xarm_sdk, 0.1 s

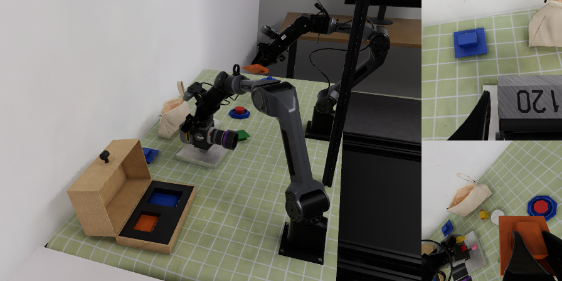R 266 -301 253, 69 2 -72, -51 -70 -51, 26. L 430 -12 121, 67 -6 -74, -10 -100 -1, 86. Camera 0 1059 745, 27 -81 -52, -95 -32 0
right.set_servo_cartesian([265.5, -301.4, 253.0, -144.9, -28.3, -54.6])
right.set_gripper_position(220)
left.set_servo_cartesian([429.7, -11.6, 121.2, -179.4, -41.9, -6.0])
left.set_gripper_position(736)

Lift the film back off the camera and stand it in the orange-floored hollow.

right.set_servo_cartesian([269.9, -298.8, 260.7, -143.4, -29.3, -54.6])
right.set_gripper_position(0)
left.set_servo_cartesian([433.7, -11.4, 124.3, -180.2, -42.9, -5.5])
left.set_gripper_position(740)
